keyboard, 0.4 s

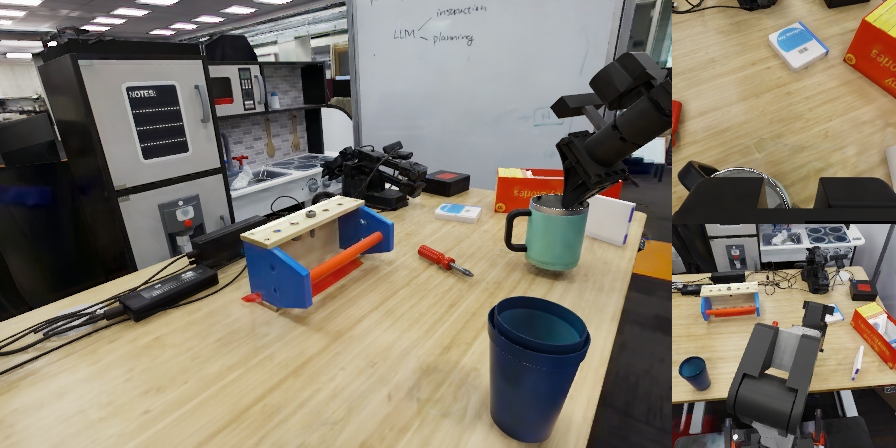R 407 223 621, -30 72 63, 90 0 43, 7. Camera 342, -2 36 93, 100 5 0

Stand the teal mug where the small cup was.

> d4 f9 s8 k3 l1 x7
